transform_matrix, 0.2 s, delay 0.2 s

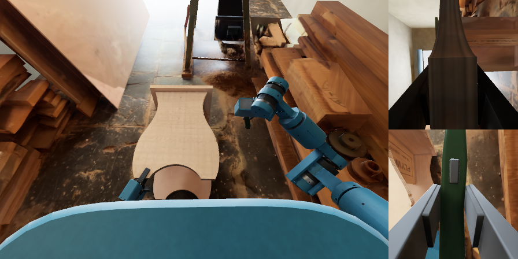R 549 -242 691, 41 -4 -91, -9 -100 0, 21. L 375 221 497, 91 -41 -1, 0 2 -100, 23. Base. Camera 65 -1 1263, 59 -1 -81, -2 -100 -1
right matrix: 0.908 -0.091 0.409 0.549 -0.083 -0.996 -0.036 -0.242 0.411 -0.001 -0.912 0.691; gripper: 0.021
left matrix: -0.405 0.001 0.914 0.375 -0.914 0.018 -0.405 0.221 -0.017 -1.000 -0.006 0.497; gripper: 0.023
base: 0.000 0.000 0.000

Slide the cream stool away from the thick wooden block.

right matrix: 0.903 -0.150 0.401 0.549 -0.140 -0.989 -0.056 -0.262 0.405 -0.006 -0.914 0.699; gripper: 0.000
left matrix: -0.402 -0.002 0.916 0.378 -0.915 0.012 -0.402 0.233 -0.010 -1.000 -0.007 0.497; gripper: 0.016
